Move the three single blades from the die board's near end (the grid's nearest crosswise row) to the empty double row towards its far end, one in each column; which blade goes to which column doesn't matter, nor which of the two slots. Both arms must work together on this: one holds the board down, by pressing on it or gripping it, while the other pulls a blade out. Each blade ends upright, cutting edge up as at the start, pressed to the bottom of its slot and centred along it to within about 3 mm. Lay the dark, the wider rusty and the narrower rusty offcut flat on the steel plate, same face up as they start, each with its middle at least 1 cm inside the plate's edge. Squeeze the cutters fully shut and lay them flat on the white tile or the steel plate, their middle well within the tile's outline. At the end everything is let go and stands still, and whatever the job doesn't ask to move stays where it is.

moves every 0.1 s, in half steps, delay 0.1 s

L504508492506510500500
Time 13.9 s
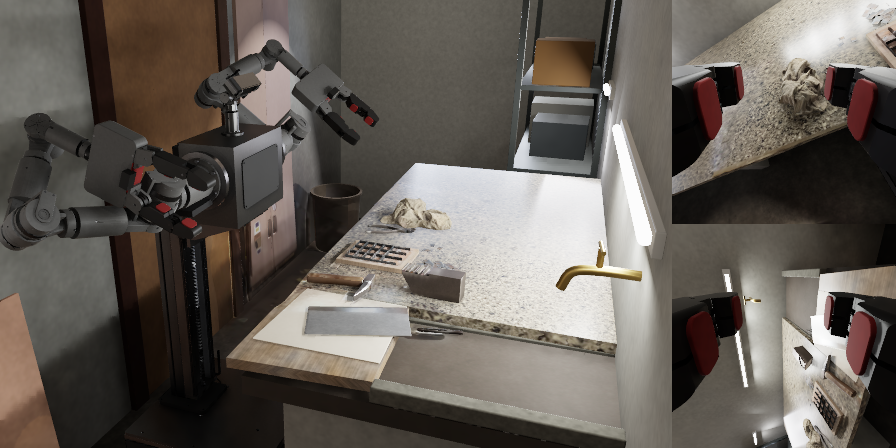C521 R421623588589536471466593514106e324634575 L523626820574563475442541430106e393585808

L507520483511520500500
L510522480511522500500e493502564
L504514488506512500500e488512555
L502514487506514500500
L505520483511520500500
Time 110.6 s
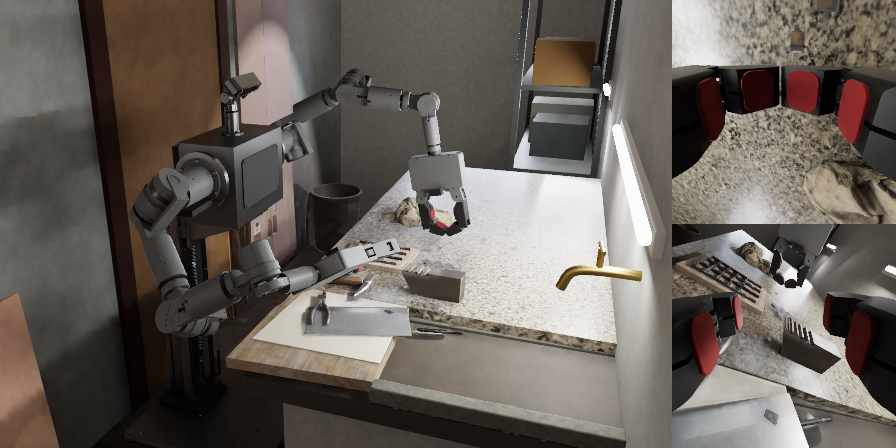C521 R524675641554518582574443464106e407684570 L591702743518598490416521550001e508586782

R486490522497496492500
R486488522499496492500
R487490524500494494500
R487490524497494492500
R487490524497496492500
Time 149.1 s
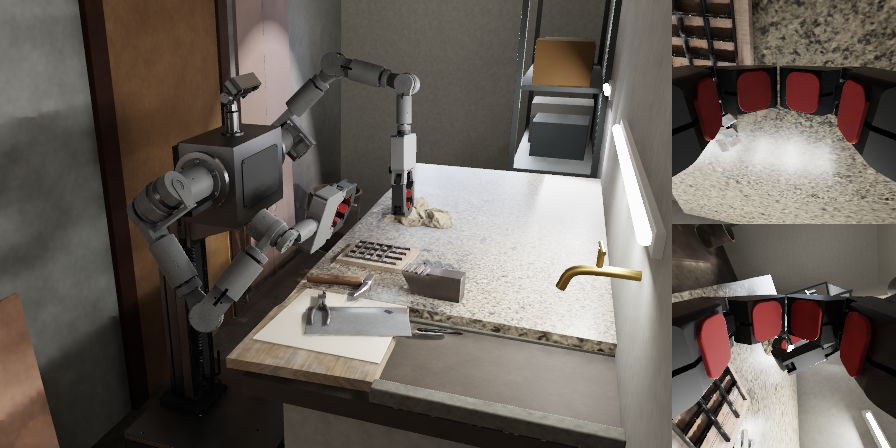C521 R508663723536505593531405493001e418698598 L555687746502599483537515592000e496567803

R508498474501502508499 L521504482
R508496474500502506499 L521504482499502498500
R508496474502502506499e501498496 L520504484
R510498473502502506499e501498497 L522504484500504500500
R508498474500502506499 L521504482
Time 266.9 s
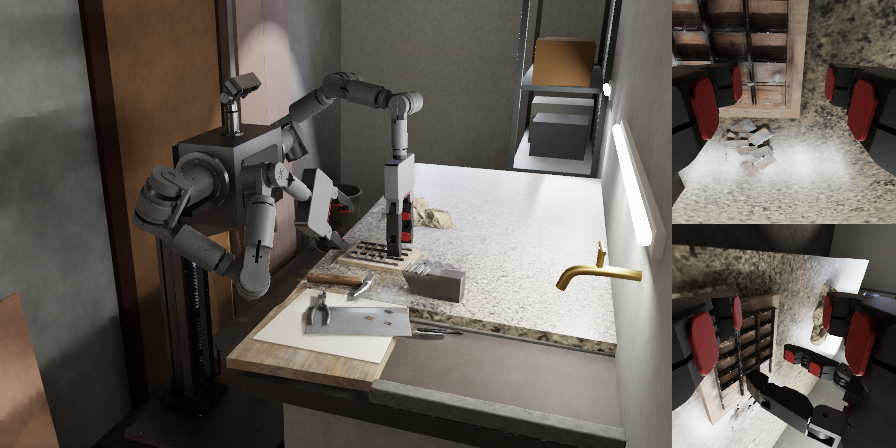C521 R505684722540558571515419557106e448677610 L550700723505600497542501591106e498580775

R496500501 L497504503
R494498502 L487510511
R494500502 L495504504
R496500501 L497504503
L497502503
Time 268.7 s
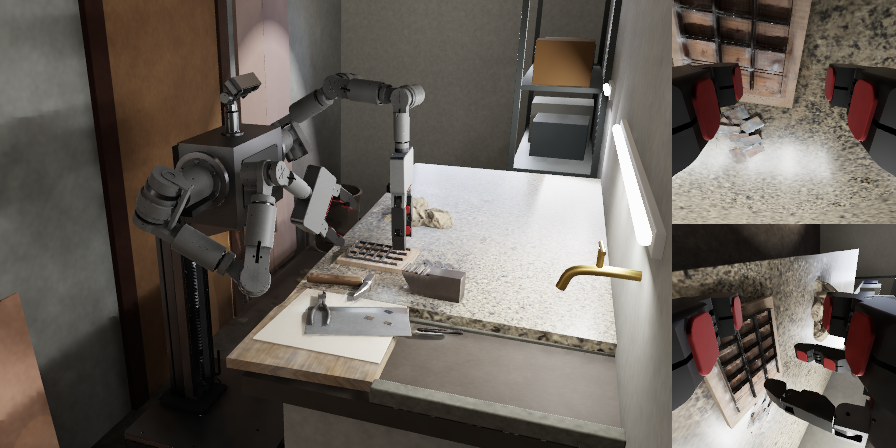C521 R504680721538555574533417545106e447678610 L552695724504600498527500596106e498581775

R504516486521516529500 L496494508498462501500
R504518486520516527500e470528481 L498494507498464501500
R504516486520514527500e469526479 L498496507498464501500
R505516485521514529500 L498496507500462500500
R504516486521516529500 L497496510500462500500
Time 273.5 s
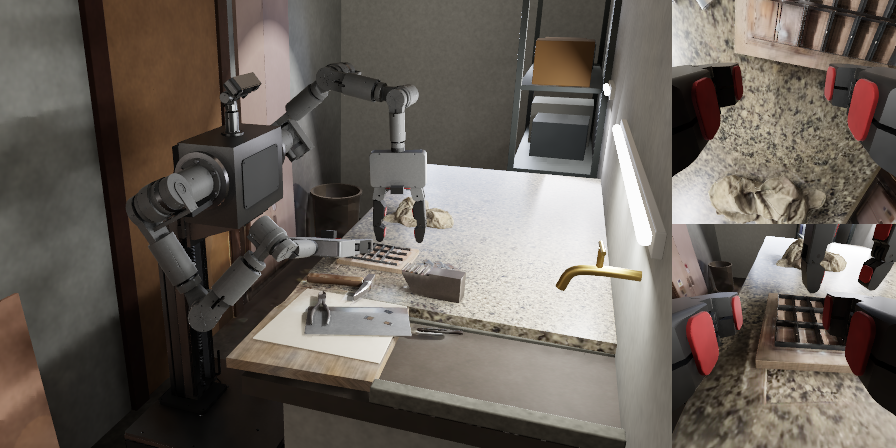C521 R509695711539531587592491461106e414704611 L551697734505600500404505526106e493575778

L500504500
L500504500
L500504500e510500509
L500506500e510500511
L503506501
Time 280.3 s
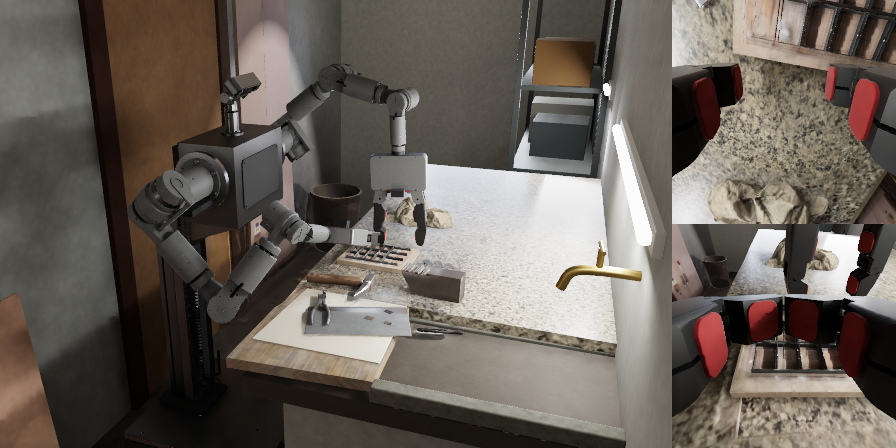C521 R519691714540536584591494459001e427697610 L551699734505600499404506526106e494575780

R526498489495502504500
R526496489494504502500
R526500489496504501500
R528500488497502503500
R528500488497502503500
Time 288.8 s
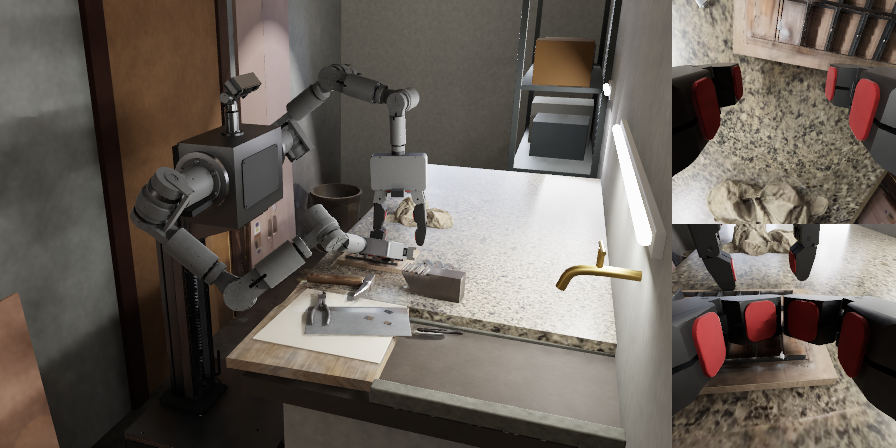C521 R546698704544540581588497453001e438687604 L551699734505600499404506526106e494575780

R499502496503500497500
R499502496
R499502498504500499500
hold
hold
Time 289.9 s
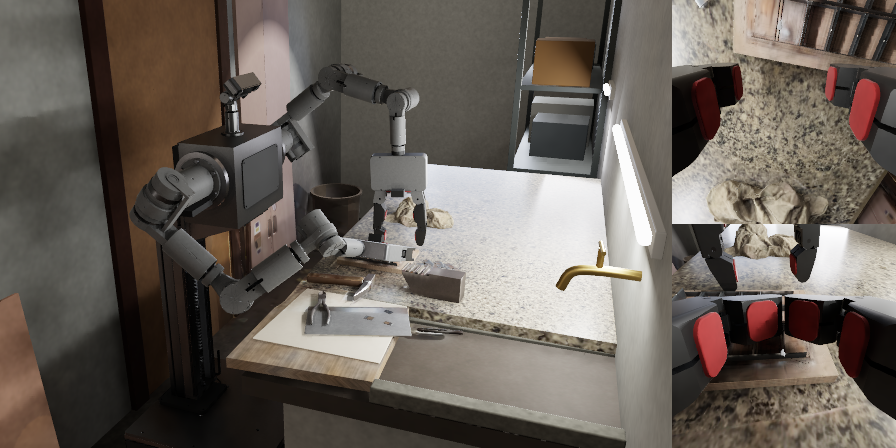C521 R545697703545537582588496453002e436689604 L551699734505600499404505526106e494575780

R493484487500500500540
R489480493500498500540 L494508500
R493478492500500500540 L494510500
R495478493500500500536
R485486499504498501522
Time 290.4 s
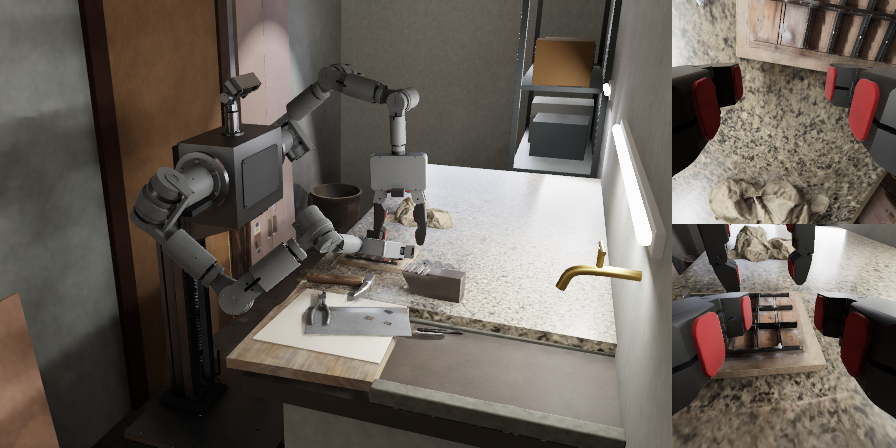C521 R543694700545537581588496453093e436688602 L552699734506600499404506527106e494575780

R476496504506498500507
R472500506506498500500
R470498506507498502500
R470498506509498501500
R470500506508498499500
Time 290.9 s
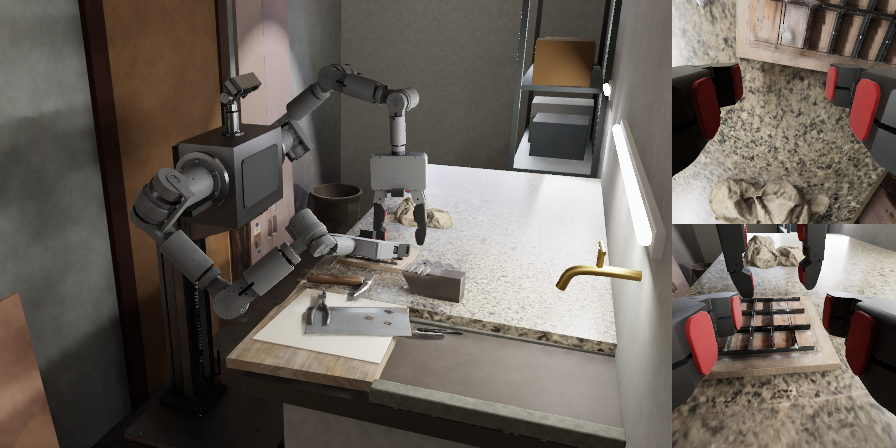C521 R537692701543533584589499455106e432691601 L552699734506600499404506527106e494575780

R472500506506496500500
R474498505507496502500
R474500505507498502500
R472500506506498500500
R479500505
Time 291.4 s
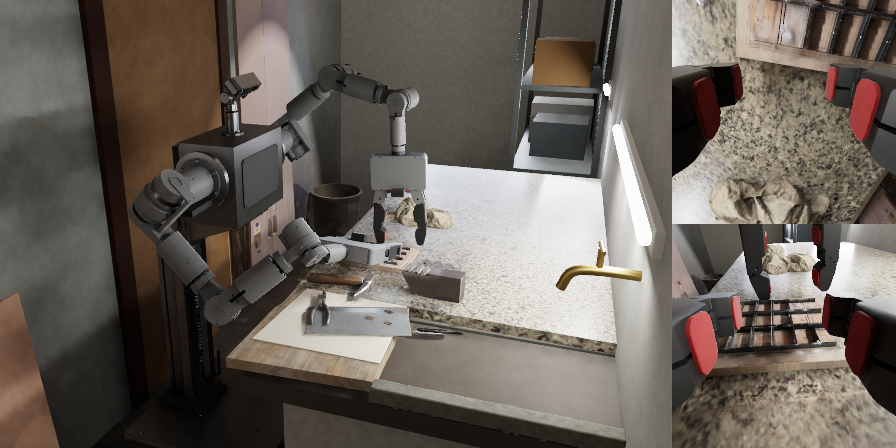C521 R530692702541528587590502457106e426695601 L552699734506600499404506527106e494575780

R484510503504498501500
R484518503
R490514501
R498508501
R501508502
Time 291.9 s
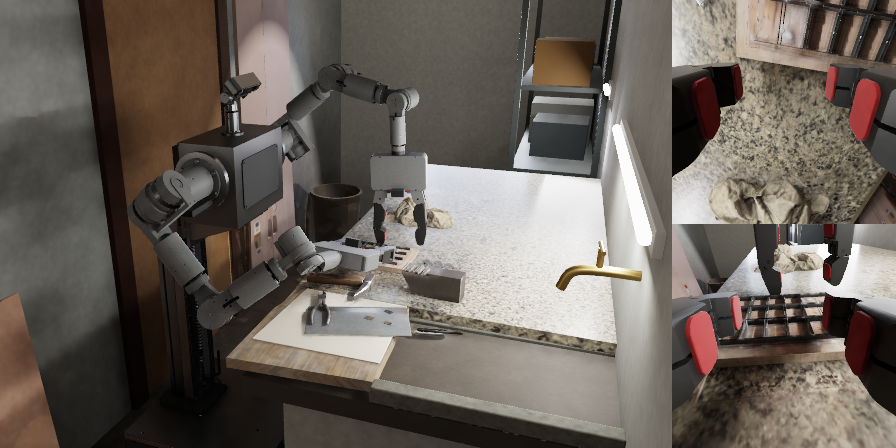C521 R526695703540526588591504458106e422698602 L552699734506600499404506527106e494575780

R500510500
R500508500
R500508500
R500506500
R500504500
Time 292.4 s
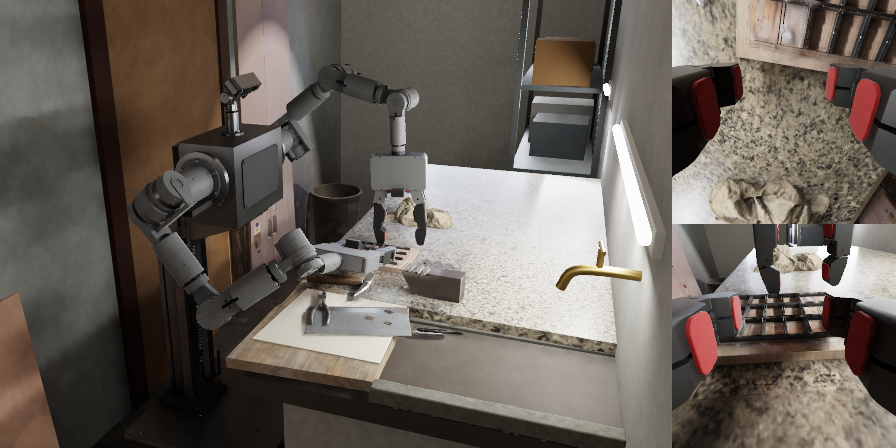C521 R527696703540525588591502458106e422698602 L552699734506600499404506527106e494575780

hold
hold
R491476512
R484452521499498498500
R481468524
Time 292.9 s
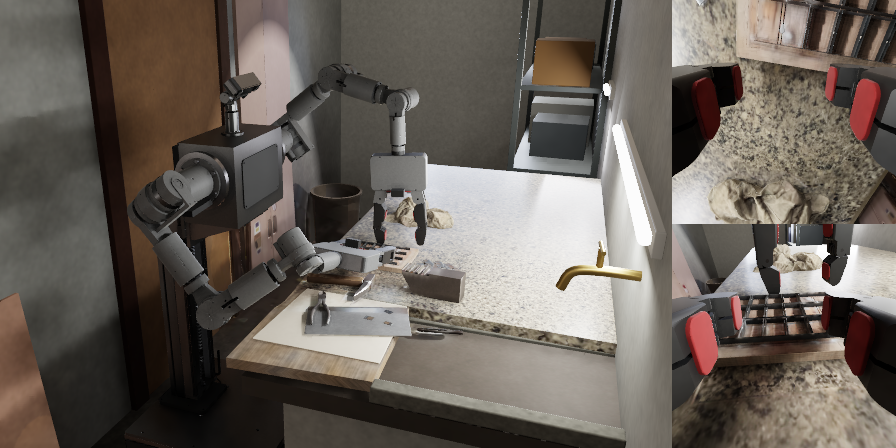C521 R526695704540526588591503458106e422698603 L552699734506600499404506527106e494575780

R483490523497498497500
R483498523497498497500
R483500523497498497500
R483500525497498497500
R485500522
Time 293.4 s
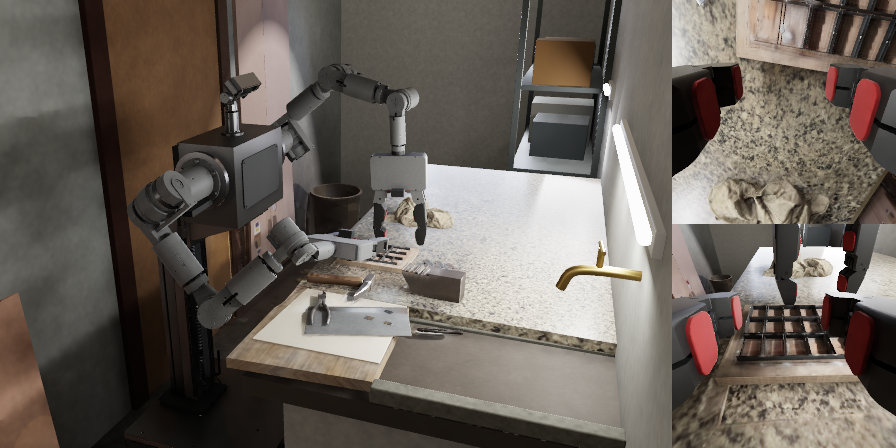C521 R521692710539527588592499460106e422699604 L552699734506600499404506527106e494575780

R483500523497498497500
R482500521
R486498520497500497500
R488500519
R487500517499498496500
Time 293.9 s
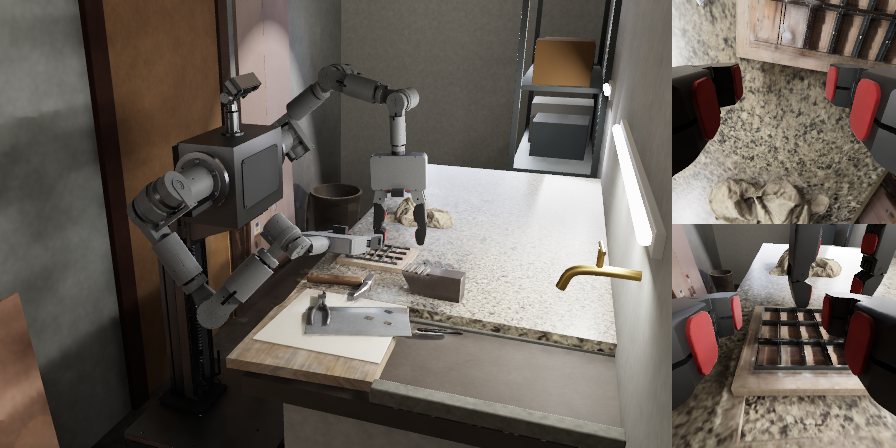C521 R517692716539529588592496461106e421700606 L552699734506600499404506527106e494575780

R488500515
R490500514497498499500
R492500513
R491500512499500498500
R493500509
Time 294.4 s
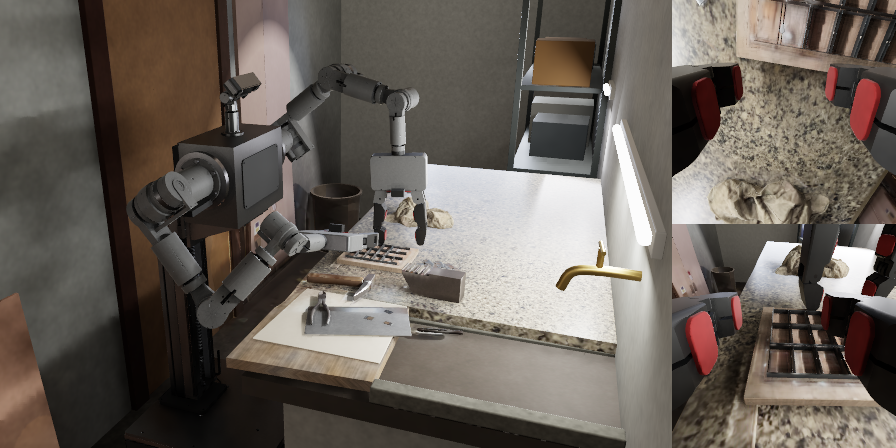C521 R514692720538529588592494462106e420701608 L552699734506600499404506527106e494575780

R493500509499500498500
R494500508
R494500506497498499500
R496500506
R498502505
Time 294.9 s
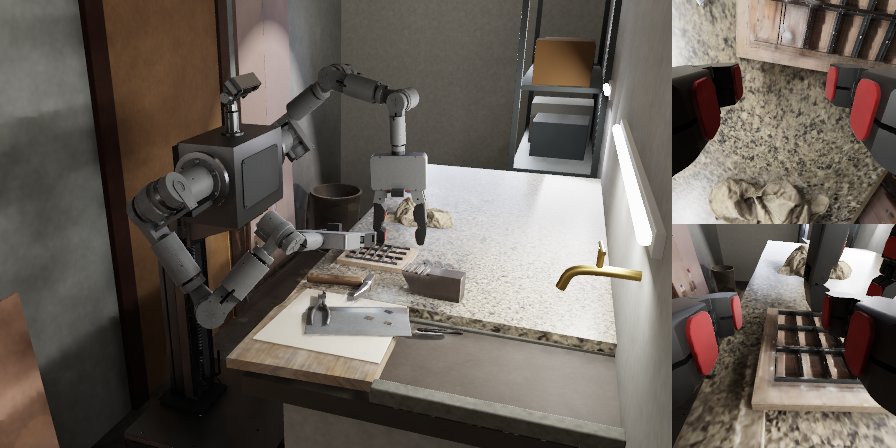C521 R512692722538530588592492463106e419701609 L552699734506600499404506527106e494575780

R499504503
R499504503e493506511
R499504503e493506511
R497504503
R498504501
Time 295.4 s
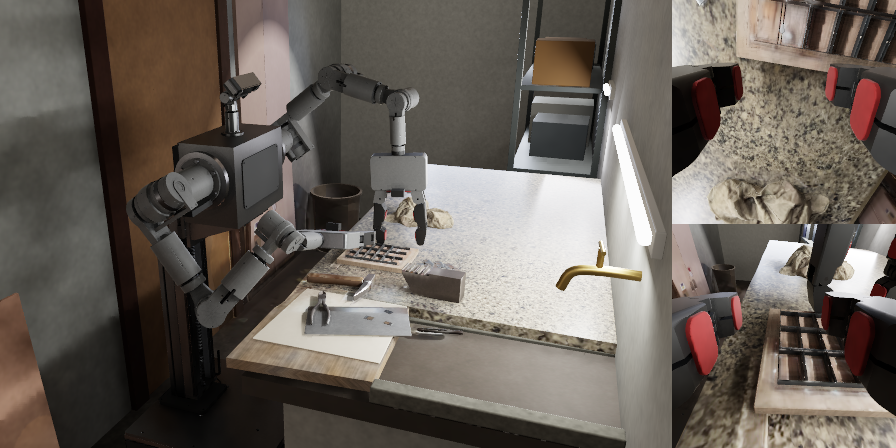C521 R512693723538530588593492463106e419702610 L552699734506600499404506527106e494575780

R498504501
R499504503
R499504503
R498504501
R498504501
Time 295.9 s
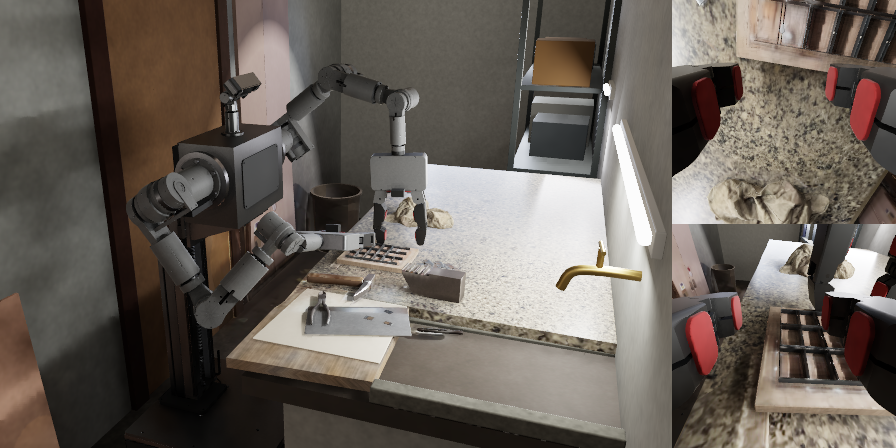C521 R512694723538530588592492463106e418702611 L552699734506600499404506527106e494575780

R498504501
R500504500
hold
hold
hold
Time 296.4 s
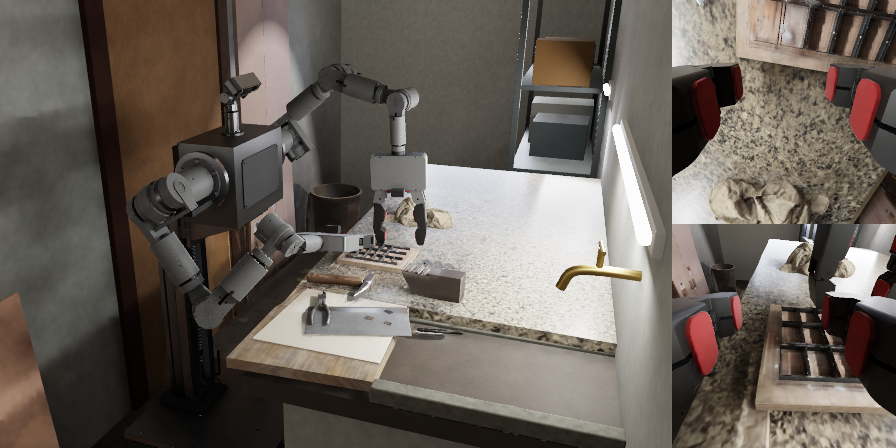C521 R512695723538530588592491463106e417702611 L552699734506600499404506527106e494575780

hold
R499506503
R499512503500496500500
R499512503
R499508503
R500504500
hold
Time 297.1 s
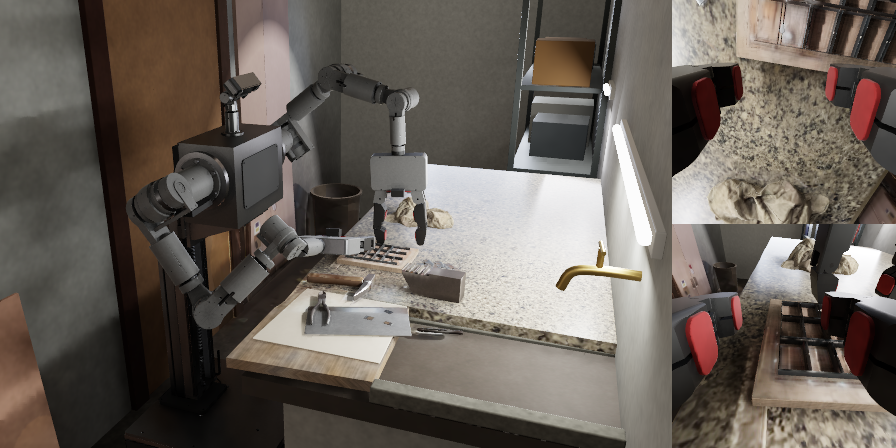C521 R512697723537530588593491464106e417703611 L552699734506600499404506527106e494575780

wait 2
R498500501500500500460
R501500502500500500460
R501502502500500500460
R500500500500500500460
R500500500500500500500 L494510500
R500500500 L494510500
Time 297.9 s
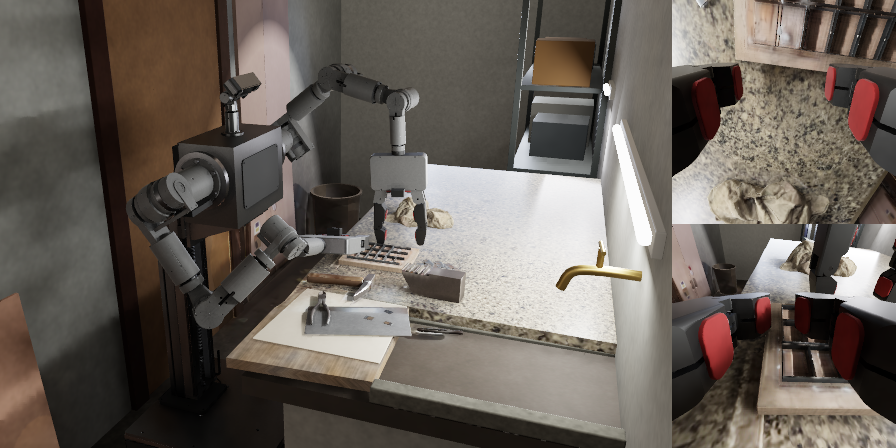C521 R512697723537530588593491464017e417702611 L551699734506600499404506527106e494575780

R498502501500500500507
R498502501500500500514 L494512502
L492512503
L498504501
R500500500500500500505 L492508503
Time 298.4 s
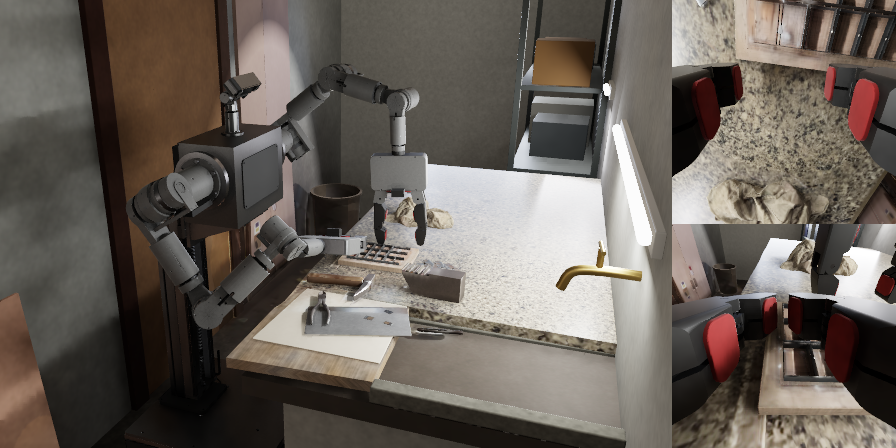C521 R512697723537530588593491464015e417703611 L552699734506600499404506526106e494575780

R500500500500500500522
hold
hold
R500500500500500500507
R500500500500500500516
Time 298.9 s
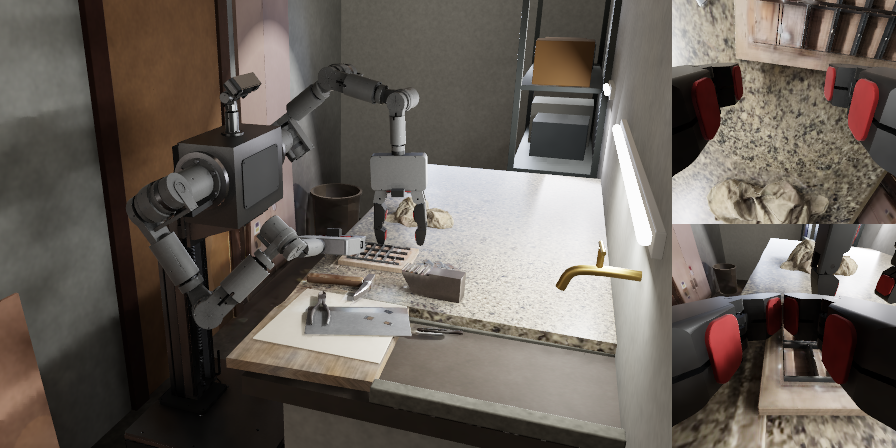C521 R512697723537530588593491464032e417703611 L551699734506600499404506526106e494575780

hold
hold
R500500500500500500506
R500500500500500500522
R500500500500500500505
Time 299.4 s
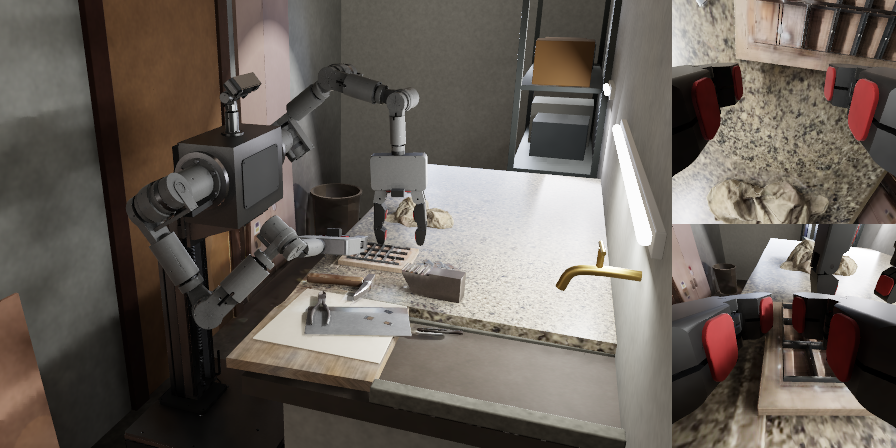C521 R512697723537530588593491464031e417703611 L551699734506600499404506526106e494575780

hold
R500500500500500500505
R500500500500500500514
R500500500500500500507
hold
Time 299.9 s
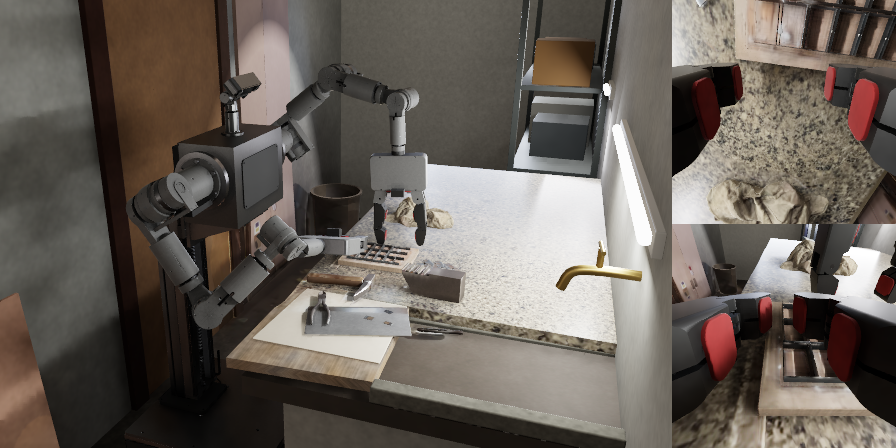C521 R512697723537529588593491464027e417703611 L551699734506600499404506526106e494575780

R500500500500500500505
R500500500500500500516
hold
hold
R500500500500500500505
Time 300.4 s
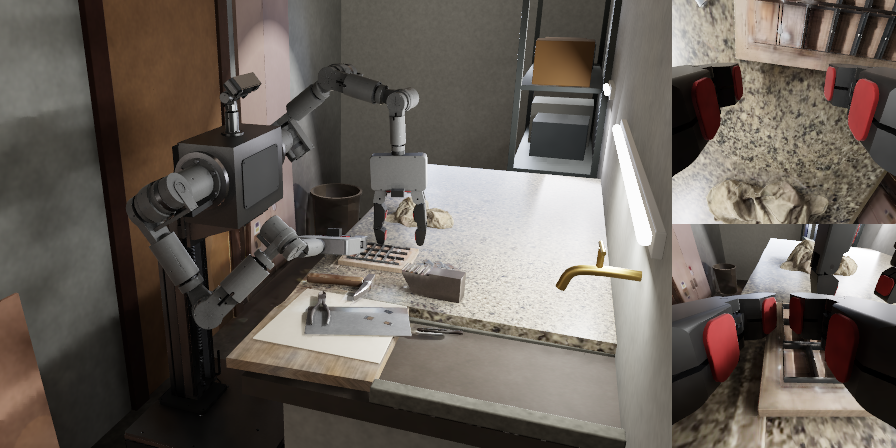C521 R512697723537529588593491464011e417703611 L551699734506600499404506526106e494575780

R500500500500500500516
R500500500500500500505
hold
hold
R500500500500500500515
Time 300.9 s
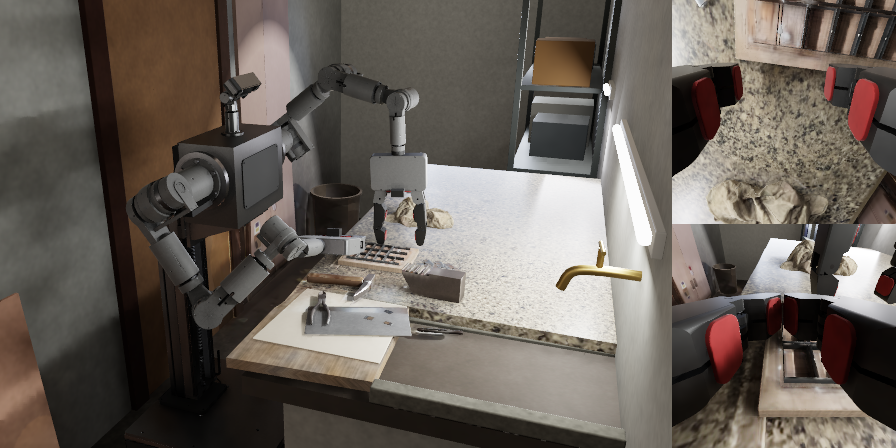C521 R512697723537529588593491464030e417703611 L551699734506600499404506526106e494575780

hold
hold
R500500500500500500506
R500500500500500500519
hold
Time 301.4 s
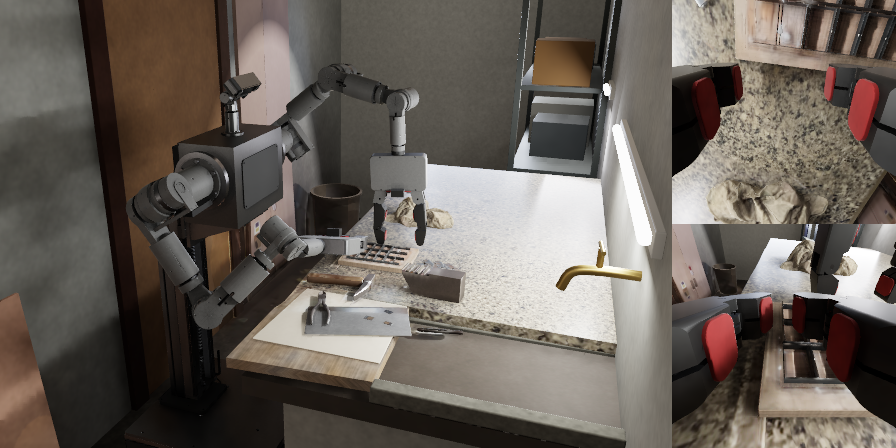C521 R512697723537529588593491464030e417703611 L551699734506600499404506526106e494575780

hold
R502500499500500500506
R500498500500500500522
R500500500
hold
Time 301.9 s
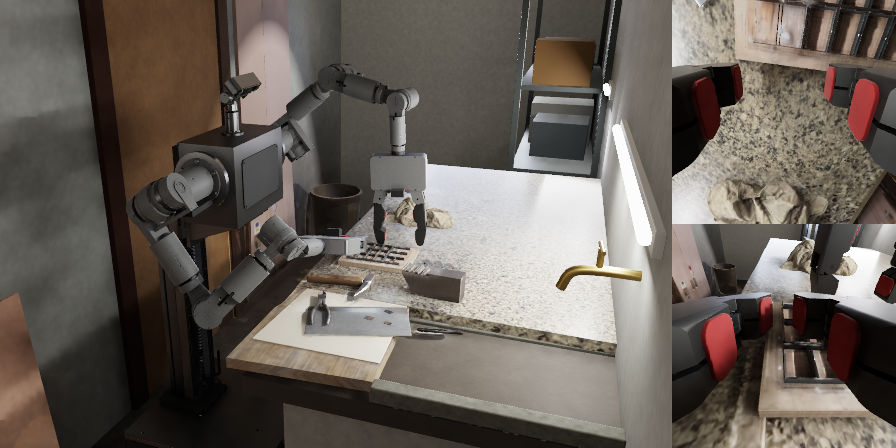C521 R512697723537530588593491464026e417703611 L551699734505600499404506526106e494575780

R500498500500500500505
R500500500500500500522
hold
hold
R500498500500500500508
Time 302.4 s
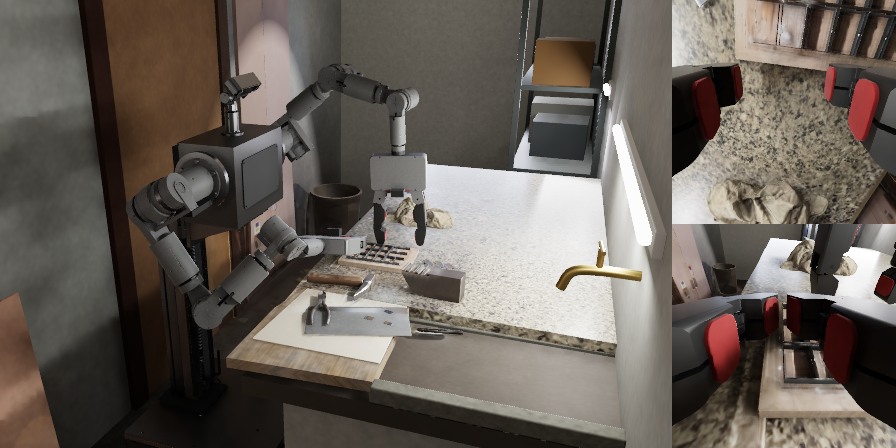C521 R512697723537530588593491464015e417703611 L551699734505600499404506526106e494575780

R500500500500500500516
R500500500500500500495
hold
R500500500500500500507
R500500500500500500520
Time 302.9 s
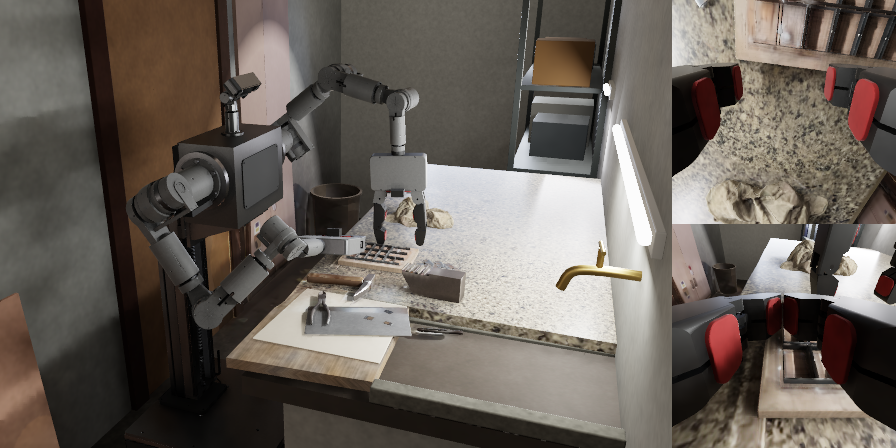C521 R512697723537530588593491464032e417703611 L551699734505600499404506526106e494575780

hold
hold
R500500500500500500505
R500500500500500500522
hold
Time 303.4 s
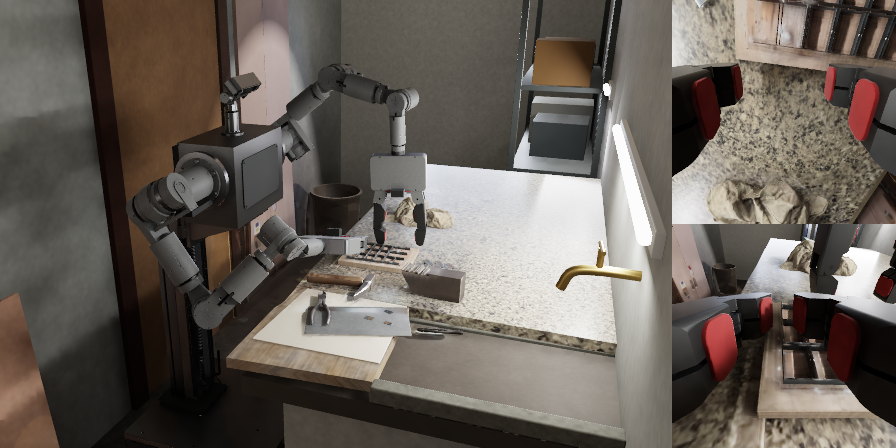C521 R512697723537529588593491464031e417703611 L551699734505600499404505526106e494575780

hold
R500500500500500500506
R500500500500500500522
hold
hold
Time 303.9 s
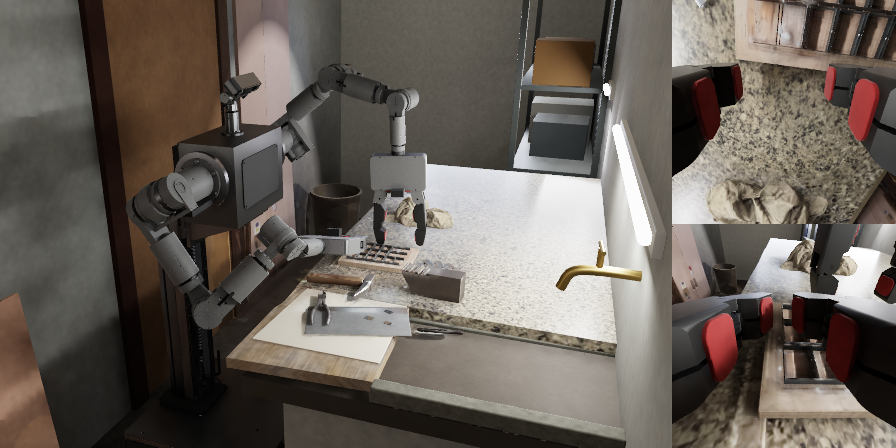C521 R512697723537529588593491464027e417703611 L551699734505600499404505526106e494575780

R500500500500500500506
R501500502500500500514
R500500500500500500509
hold
hold
